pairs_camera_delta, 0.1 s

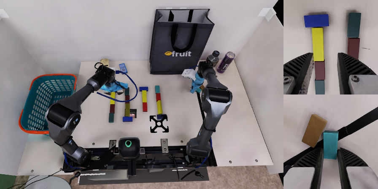R 337 -42 1083, 5 39 92, -53 79 -31, 26. L -155 -10 965, 1 33 95, 100 -2 0, 37. Camera 931, 2 -49 -87

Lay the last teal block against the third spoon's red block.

R: position x=-8 y=-7 z=-24 rotation rx=+0.1 ry=+0.8 rz=+2.6 grip=-26 | L: position x=-70 y=+20 z=-35 rotation rx=+6.9 ry=-1.0 rz=+0.0 grip=+1
